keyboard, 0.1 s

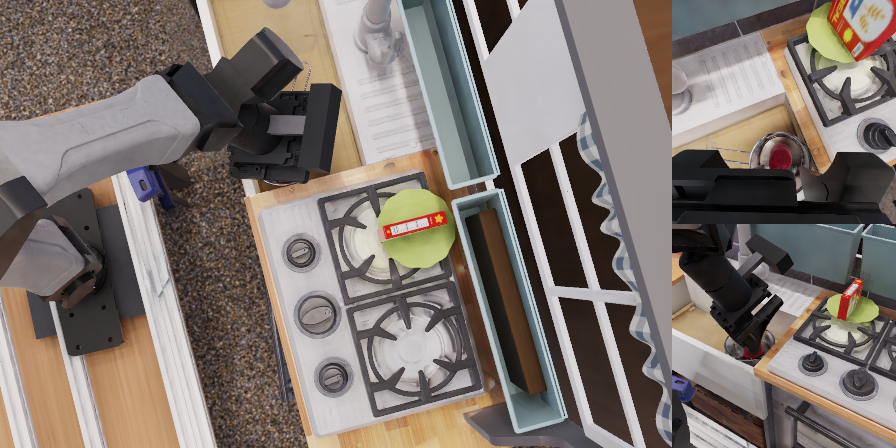R -81 908 155, 45 89 -9, -15 -3 -99, 54. Camera 894, 0 100 6, 100 0 0

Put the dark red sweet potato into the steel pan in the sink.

> a3 r18 w2 x1
